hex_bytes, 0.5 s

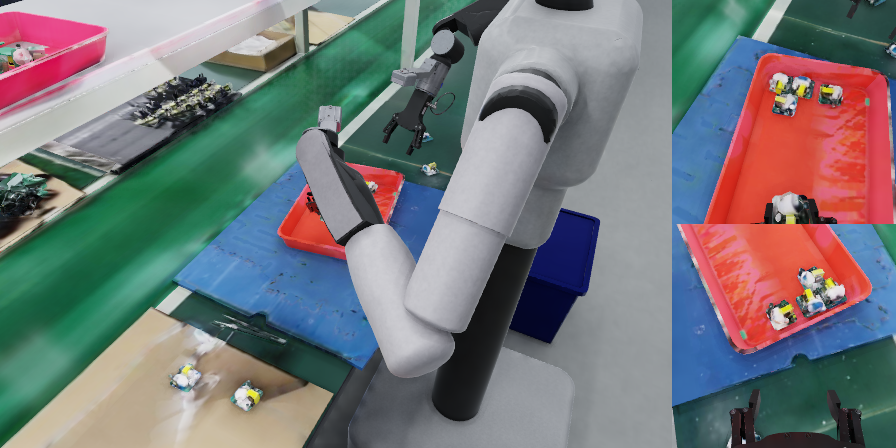R 157 633 1073, -43 81 -40, -70 -1 72, 69. L -14 636 809, 4 84 54, 100 0 -7, 36. Camera 715, 0 64 77, 100 0 0

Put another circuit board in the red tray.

5D46466A57027799A00079B58B49196D37869D2A23
